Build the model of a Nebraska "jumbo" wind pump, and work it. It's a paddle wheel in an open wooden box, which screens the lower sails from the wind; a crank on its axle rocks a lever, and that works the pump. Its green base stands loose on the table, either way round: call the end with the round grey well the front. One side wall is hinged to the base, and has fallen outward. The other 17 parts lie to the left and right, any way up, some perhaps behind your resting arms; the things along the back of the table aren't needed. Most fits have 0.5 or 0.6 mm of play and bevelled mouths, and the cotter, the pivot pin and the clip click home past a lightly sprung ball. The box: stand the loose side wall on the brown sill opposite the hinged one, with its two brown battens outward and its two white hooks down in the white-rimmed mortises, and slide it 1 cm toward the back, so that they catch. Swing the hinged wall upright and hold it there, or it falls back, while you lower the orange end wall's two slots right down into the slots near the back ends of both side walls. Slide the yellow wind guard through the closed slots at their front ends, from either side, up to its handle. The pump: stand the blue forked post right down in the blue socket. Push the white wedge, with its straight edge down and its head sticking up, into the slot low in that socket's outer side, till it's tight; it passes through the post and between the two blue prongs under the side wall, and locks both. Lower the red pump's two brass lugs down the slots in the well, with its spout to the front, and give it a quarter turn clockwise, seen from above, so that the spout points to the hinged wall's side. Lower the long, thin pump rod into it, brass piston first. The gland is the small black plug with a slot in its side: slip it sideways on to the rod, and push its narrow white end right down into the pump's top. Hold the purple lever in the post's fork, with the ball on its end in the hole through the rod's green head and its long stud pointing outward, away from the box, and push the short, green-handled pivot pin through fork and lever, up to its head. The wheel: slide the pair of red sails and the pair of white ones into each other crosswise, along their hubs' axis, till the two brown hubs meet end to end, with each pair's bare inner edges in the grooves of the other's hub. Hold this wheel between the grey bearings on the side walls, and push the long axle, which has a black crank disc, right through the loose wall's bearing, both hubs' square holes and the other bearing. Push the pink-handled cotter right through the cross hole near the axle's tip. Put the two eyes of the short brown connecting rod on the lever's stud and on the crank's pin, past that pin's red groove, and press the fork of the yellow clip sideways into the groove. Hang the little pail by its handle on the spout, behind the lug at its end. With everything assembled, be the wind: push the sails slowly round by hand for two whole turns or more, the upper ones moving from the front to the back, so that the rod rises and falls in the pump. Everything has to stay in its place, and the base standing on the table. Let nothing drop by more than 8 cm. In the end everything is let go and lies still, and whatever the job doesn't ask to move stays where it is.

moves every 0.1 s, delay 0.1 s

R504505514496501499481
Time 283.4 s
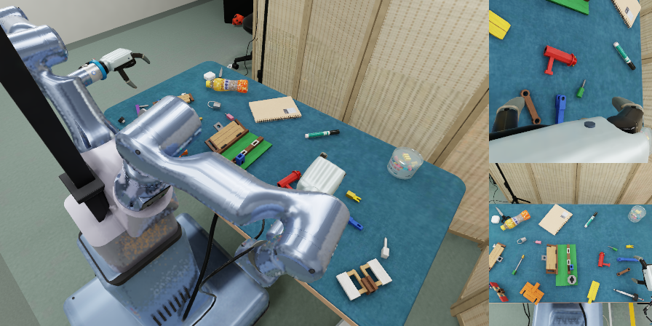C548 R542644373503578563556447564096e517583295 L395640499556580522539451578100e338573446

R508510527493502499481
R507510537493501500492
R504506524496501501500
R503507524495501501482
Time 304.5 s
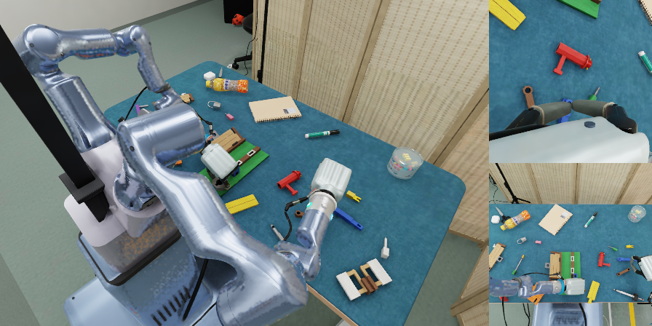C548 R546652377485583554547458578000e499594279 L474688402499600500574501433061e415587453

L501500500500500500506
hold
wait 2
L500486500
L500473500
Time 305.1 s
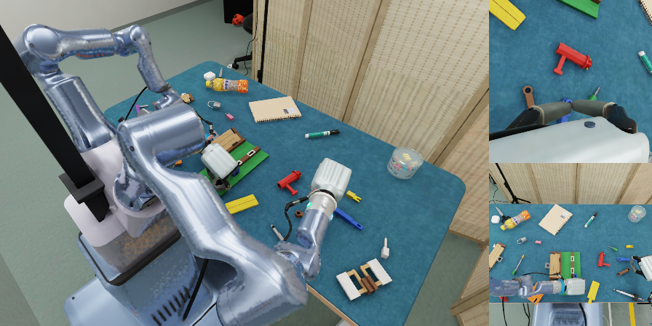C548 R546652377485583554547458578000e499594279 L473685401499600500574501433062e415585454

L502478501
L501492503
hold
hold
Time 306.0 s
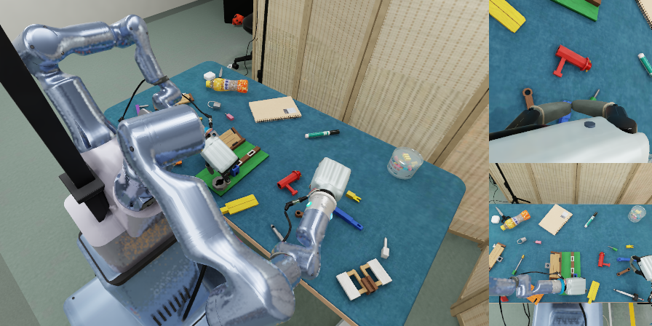C548 R544652378483583554545458579000e493598279 L474681402499600500574501433062e414582455

R506501496
R509500495501504501500
R508498496502503502500
R505499497
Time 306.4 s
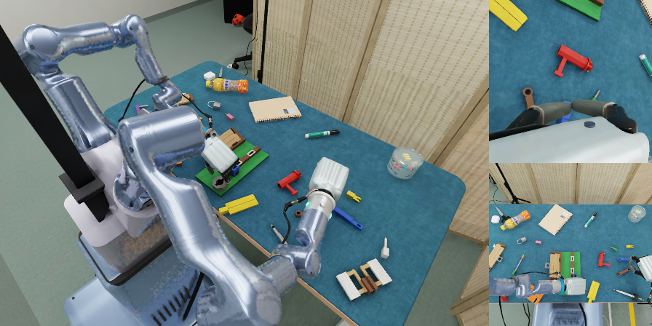C548 R546653378484583554546458578000e491601279 L474681402499600500574501433062e414582455

R503500498
R501501499
hold
hold
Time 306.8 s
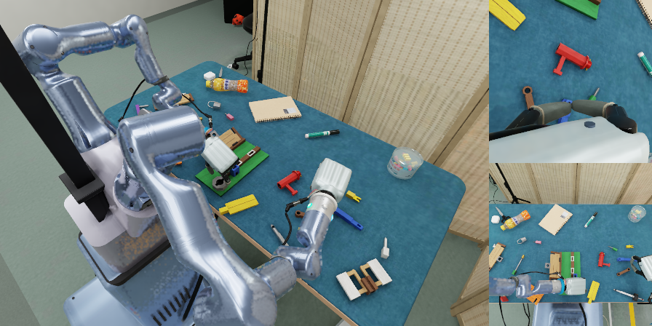C548 R546652377484582554547458577000e490602279 L474681402499600500574501433062e414582455

hold
hold
L492488517503495499500
L483476534505490499500
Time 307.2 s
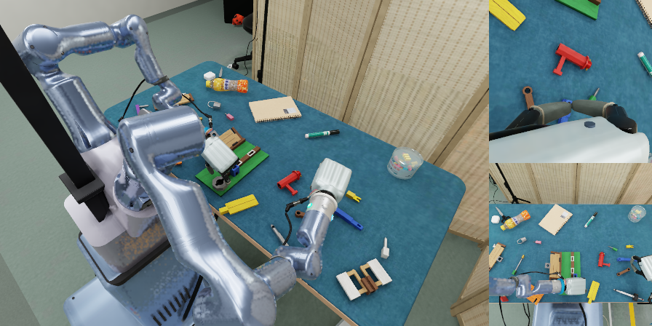C548 R546652377484582555547458577000e490602279 L473680404501600503575502433062e411580457

L480479541504487500496
L482487538504488500500
L483491534503489500500
L489494523501492500500
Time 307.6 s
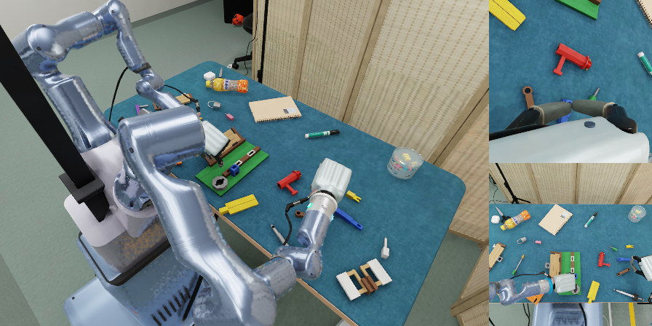C548 R546652377484582555547458577000e490602279 L466673418500600509584505446062e399574462

L489496524503493500500
L485496529504492499500
L482495535504489500500
L488497524503492500500
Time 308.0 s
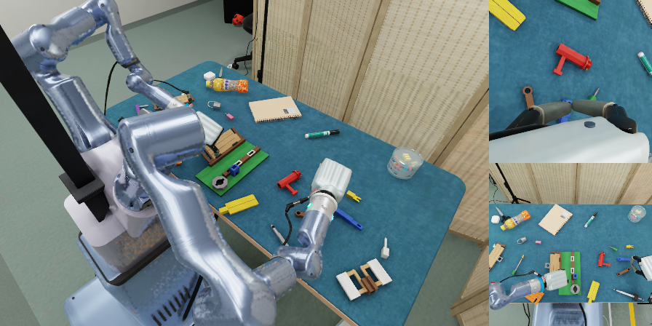C548 R546652377484582555547458577000e490602279 L460671429500599515589507455062e392570464

L489497523502492499495
L485497528503492499495
L482497536505490500500
L488497524504493500500
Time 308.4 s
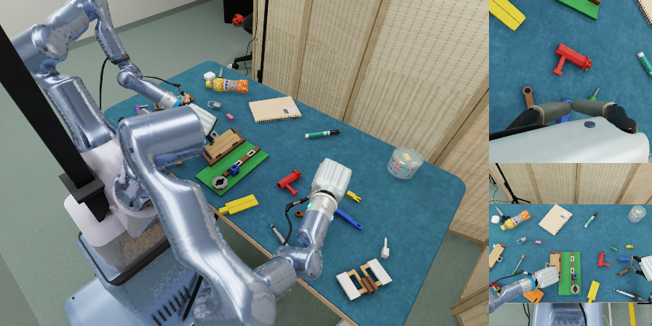C548 R546652377484582555547458577000e490602279 L455670439499598519593508465058e385568465

L488498524503492499500
L485499529503491499500
L481499535504490500500
L487499525503493500500
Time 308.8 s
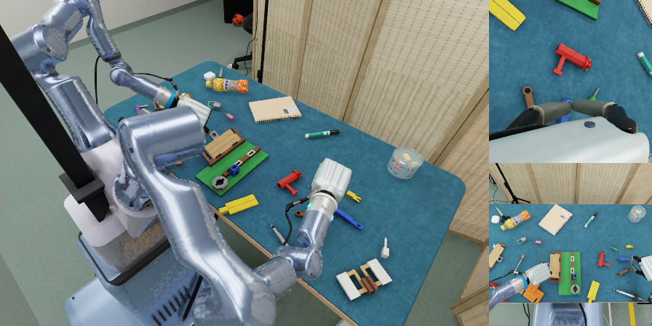C548 R546652377484582555547458577000e490602279 L450669450497597523597509476058e380566465

L488499525504493499494
L485500530504491499494
L481500536504489500500
L487500525503493500500
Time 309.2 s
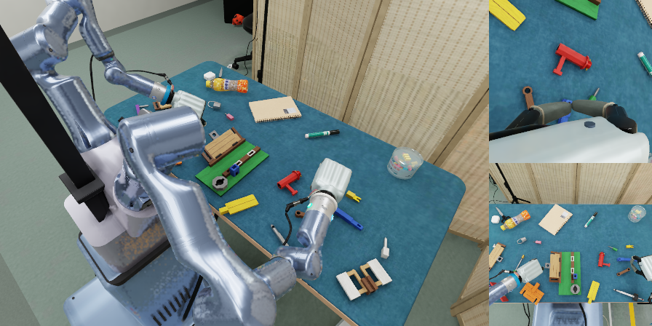C548 R546652377484582555547458577000e490602279 L444669460495596528599509487051e376565464

L488500524504493499500
L485501529504492499500
L481502535504490500500
L486501525504493500500
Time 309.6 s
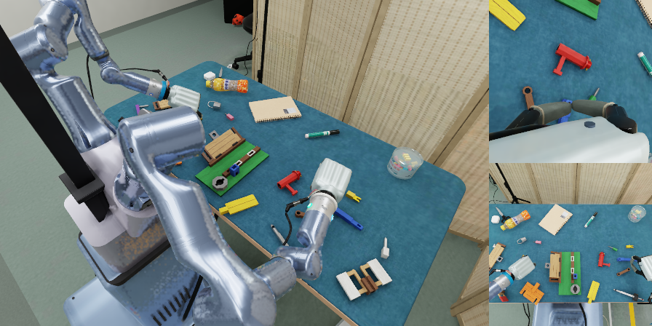C548 R546652377484582555547458577000e490602279 L439669472492594533600508499051e372565464

L487501524504493499500
L485502529504491499500
L482503534504489500500
L488502522503493500500
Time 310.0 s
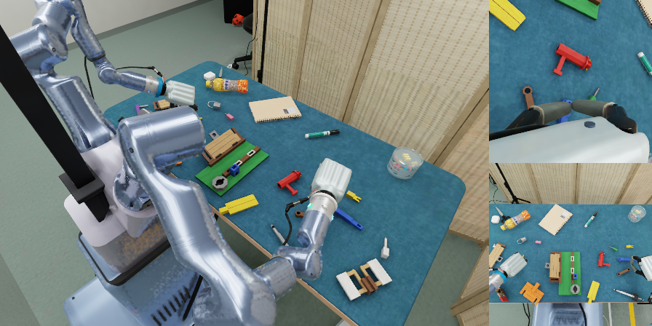C548 R546652377484582555547458577000e490602279 L433669482489593536599508510051e369566463

L488502523503494499500
L486504528504492499500
L482505534505490499500
L488503522503493499500
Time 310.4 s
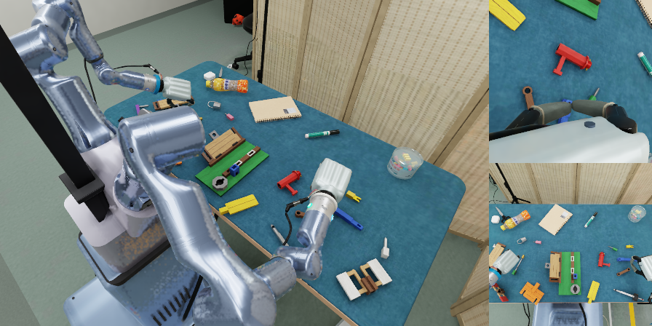C548 R546652377484582555547458577000e490602279 L428671493486591540598506520051e367569463

L488504522503493499500
L486506527504492499500
L483508531504491500500
L488506522503493500500
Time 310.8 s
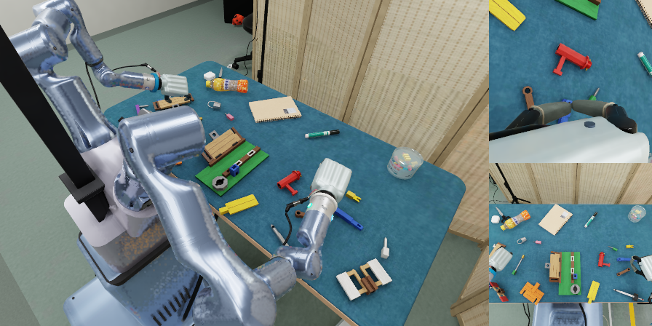C548 R546652377484582555547458577000e490602279 L422673504482588543595504531051e366573462

L491508517502494499500
L492510514502495499500
L492510513502496500500
L494508510501497500500
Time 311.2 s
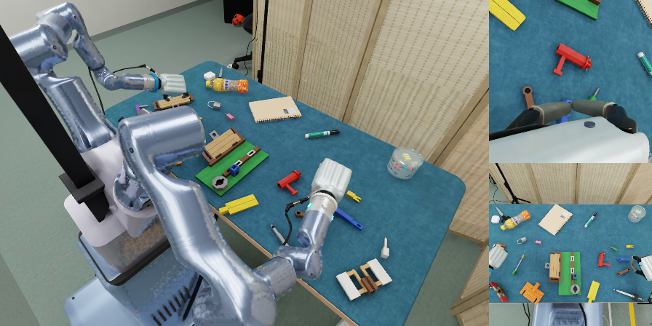C548 R546652377484582555547458577000e490602279 L420676510480587545593503537051e366577462

L495507508501497499500
L495506507
L496505506501498500500
L496504506501498500500
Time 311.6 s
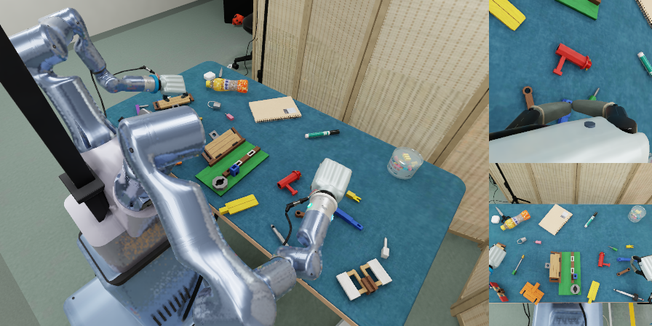C548 R546652377484582555547458577000e490602279 L418677513479587545592502539051e366580462

L496505505
L496505506501498500500
L497504503
L499503500
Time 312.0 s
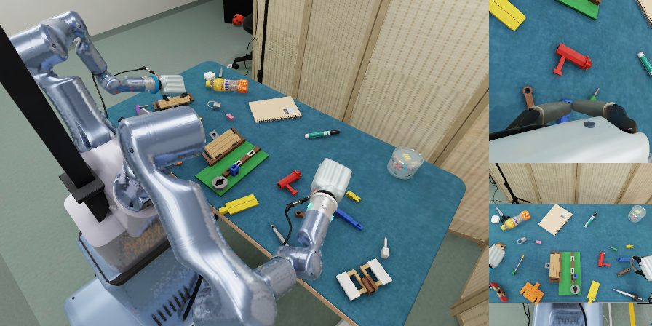C548 R546652377484582555547458577000e490602279 L417679514478586545591502541051e367582461

hold
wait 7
L499509501
L498517501
L498520499
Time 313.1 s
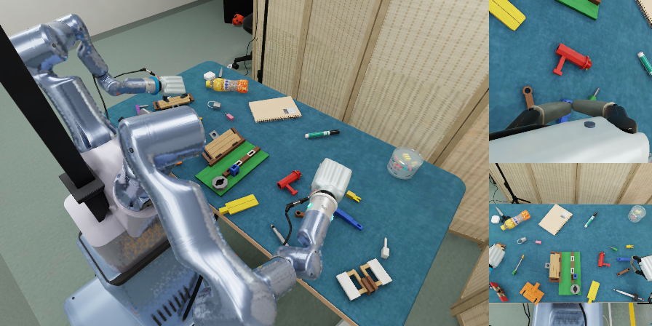C548 R546652377484582555547458577000e490602279 L417682515478586546591501542051e367585461

L499515498
L499512500
L499510501
L498510500
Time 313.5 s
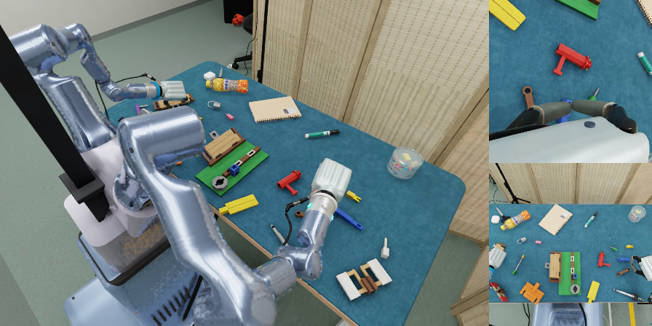C548 R546652377484582555547458577000e490602279 L416687516478586546591501542051e368590459

L499509500
L499509500
L499508500
L499508500
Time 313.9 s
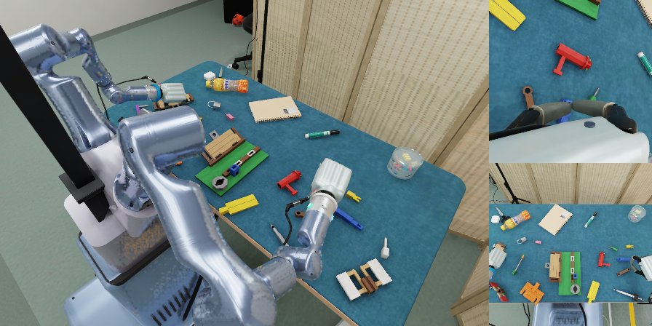C548 R546652377484582555547458577000e490602279 L416690517478586546591501542051e369593459

L499505499
L499503499
hold
hold
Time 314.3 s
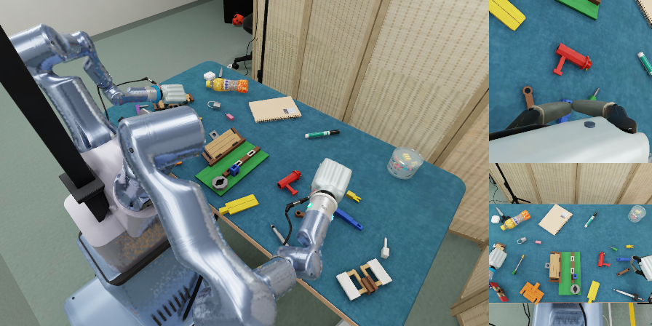C548 R546652377484582555547458577000e490602279 L416691517478586546591501541051e369594458

hold
hold
hold
L500500499500500499460
L500500499500500499460
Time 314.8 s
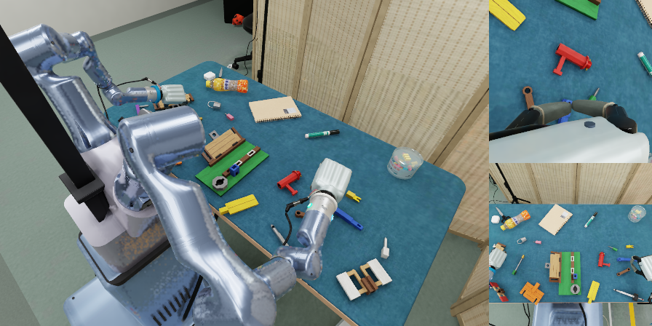C548 R546652377484582555547458577000e490602279 L416691516479586545591501541029e369594458

L500500500500500500476
L500500500500500500476
L500500500500500500476
L500485500
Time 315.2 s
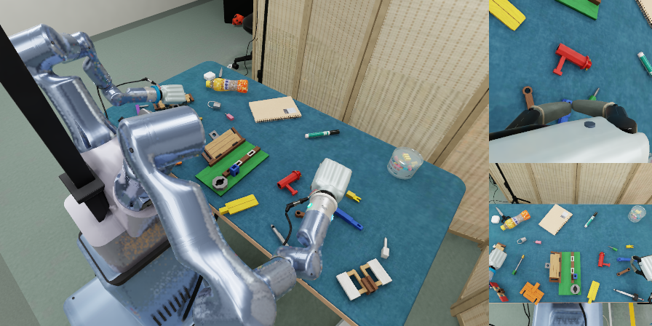C548 R546652377484582555547458577000e490602279 L416691516479586546591501541029e368592459

L500470500
L502474505
L502487506
L502497501
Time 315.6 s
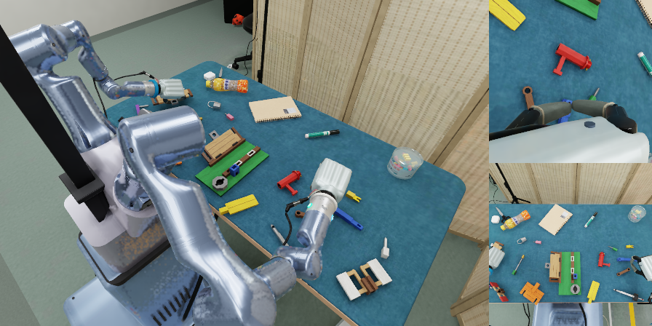C548 R546652377484582555547458577000e490602279 L415684516478586545591501541030e367587460

L502498501
L501498502
L501497502
L501498501
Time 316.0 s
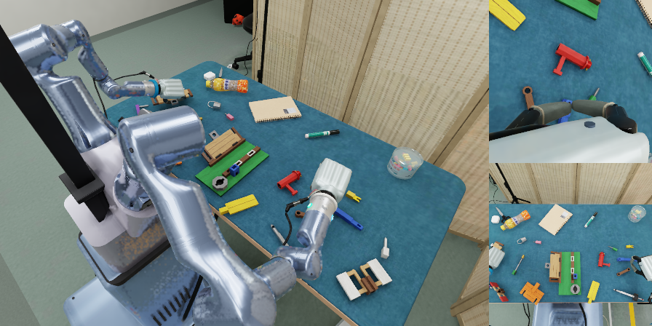C548 R546652377484582555547458577000e490602279 L415684516478586545591501541030e367587460

L501498501
hold
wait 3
L508480491496499497490
L516461482492498494490
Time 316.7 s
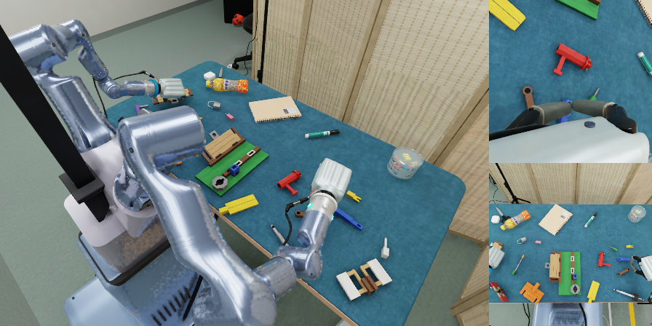C548 R546652377484582555547458577000e490602279 L416682514480588543591501542030e367583461

L524454475489497491490
L526461470487496490490
L525473469487497491490
L522479474489498493490
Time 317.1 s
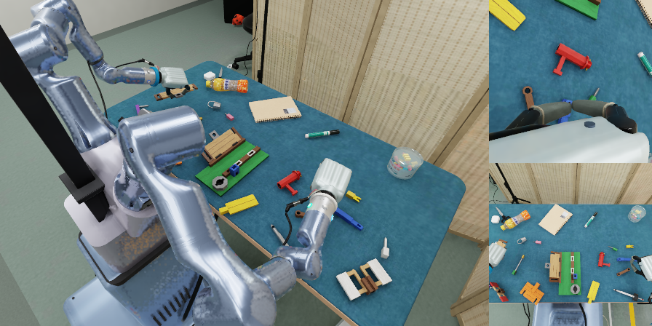C548 R546652377484582555547458577000e490602279 L427666503491596527589496546030e365569462

L519484476490498493490
L521485476490497493490
L521486475489497493490
L521487476490498493490
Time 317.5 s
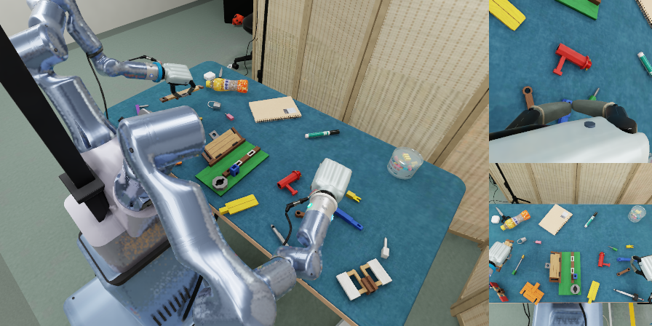C548 R546652377484582555547458577000e490602279 L437659492502600510586494551030e366563462

L520489475490498493490
L521490474489497492490
L520490476490497492490
L520491476490497493490
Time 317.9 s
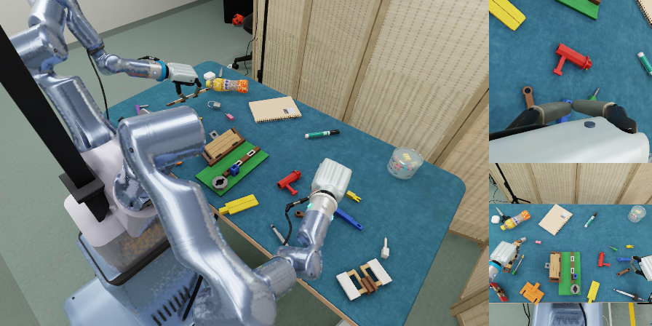C548 R546652377484582555547458577000e490602279 L444655483511599497583492555030e367562462

L522492473489498492490
L522493474490498492490
L521495474489498493490
L522495472488497492490
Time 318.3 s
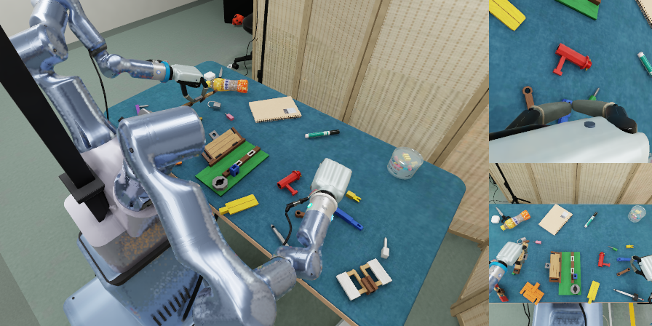C548 R546652377484582555547458577000e490602279 L453652472524595482580492560030e369564463

L521495474490498493490
L521497473489498493490
L523497472488497492490
L521497473490498493490
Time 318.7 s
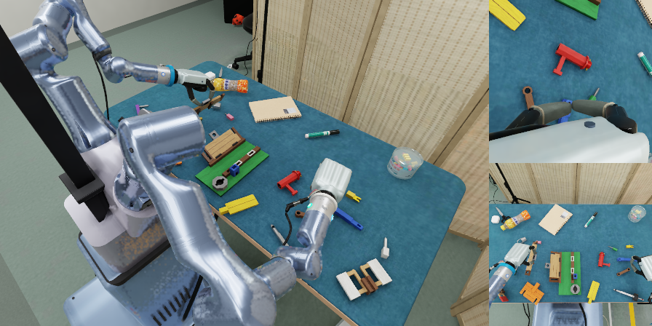C548 R546652377484582555547458577000e490602279 L461650463533590470577493564030e371569463

L521498473490498492490
L523499471488497491490
L520501473489498493490
L519502474489498493490
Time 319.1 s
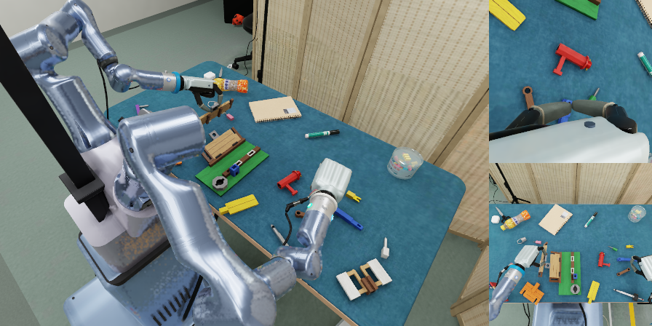C548 R546652377484582555547458577000e490602279 L470649452545579458573494568030e375579463

L522502472488497492490
L521503473490498493490
L521506474490498493490
L523507473489497492490
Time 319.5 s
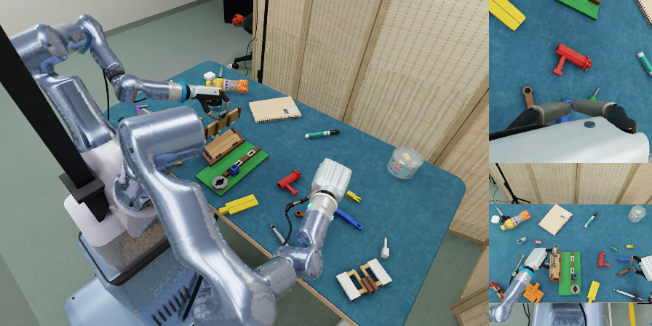C548 R546652377484582555547458577000e490602279 L479650442555567450570496571030e379590461

L521507472489498492490
L518513474490498493490
L517519478491498494490
L514520479492498495490
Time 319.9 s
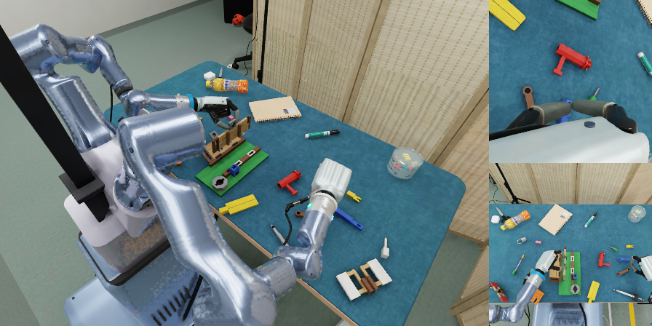C548 R546652377484582555547458577000e490602279 L486654434562555444568499574030e382600456

L511516482494499496490
L506515488496500498490
L503515494
L501514496
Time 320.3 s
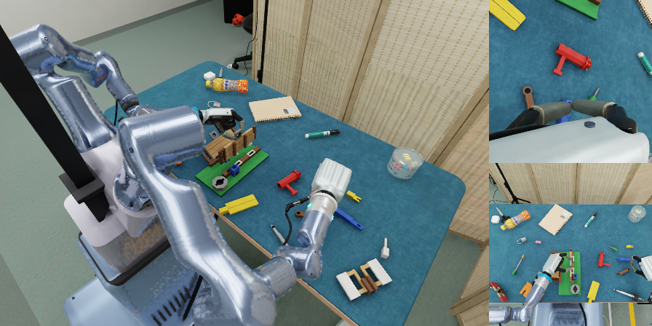C548 R546652377484582555547458577000e490602279 L489660430565549442567500574030e385608451

L501511496
L501510496
L501509497
L501509496
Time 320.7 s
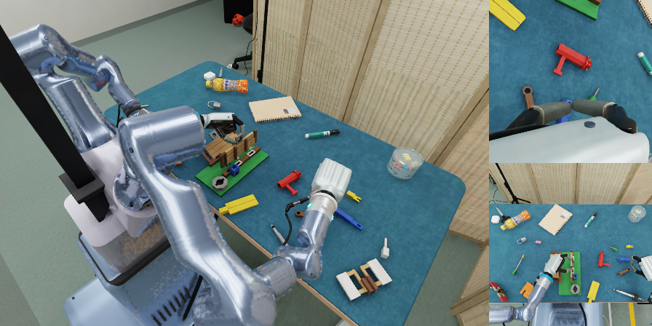C548 R546652377484582555547458577000e490602279 L490663429564549442567501574030e386610450

L501508496
L500507497
L500504498
L499502498
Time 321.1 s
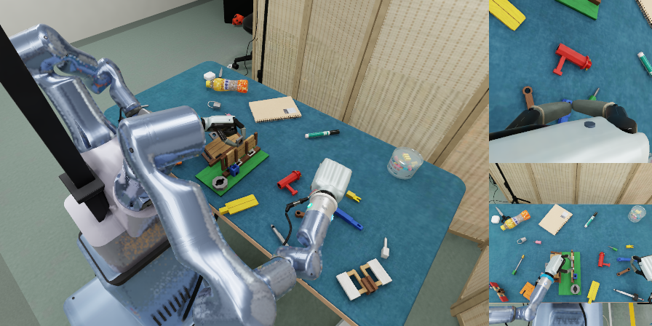C548 R546652377484582555547458577000e490602279 L490666429564550442567501574030e386611449

L499501498
L499501498
L500501498
L500501498
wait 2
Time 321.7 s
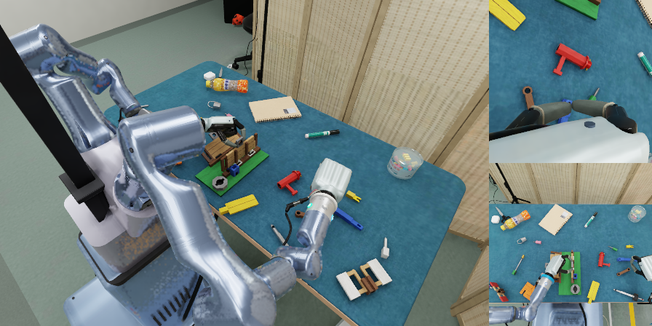C548 R546652377484582555547458577000e490602279 L490666428564549441567501574030e386612448

hold
L500502499
L501504498501499500490
L501503498
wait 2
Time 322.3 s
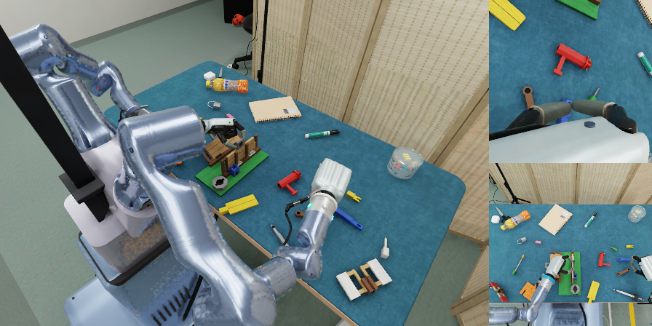C548 R546652377484582555547458577000e490602279 L491667428565550442567500575030e387613448

hold
hold
L500499501
L500499501501501501490
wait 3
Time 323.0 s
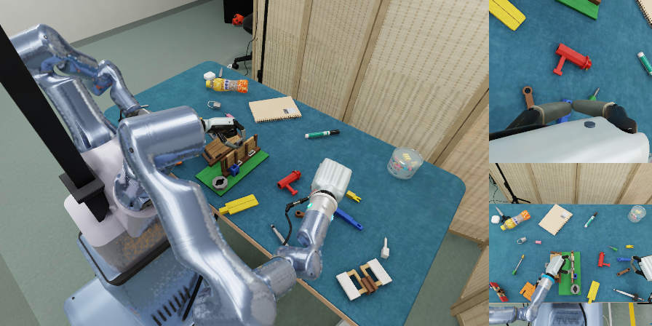C548 R546652377484582555547458577000e490602279 L490667428564551442567500574030e387612448

hold
hold
L500499500
L500499499
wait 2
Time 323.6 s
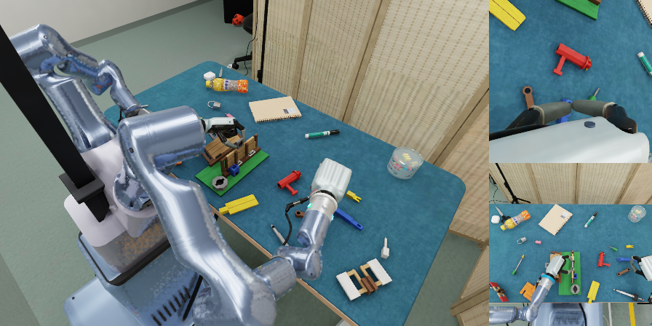C548 R546652377484582555547458577000e490602279 L490666428564551442567500574030e387612448

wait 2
L501503500
L501505499500499499490
L500506499
L499507498
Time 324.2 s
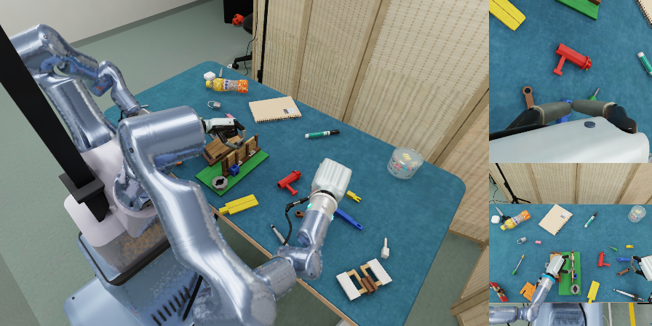C548 R546652377484582555547458577000e490602279 L491668428565550443566499575030e387613447

L499506500
L498505500
L498505500
L497505500
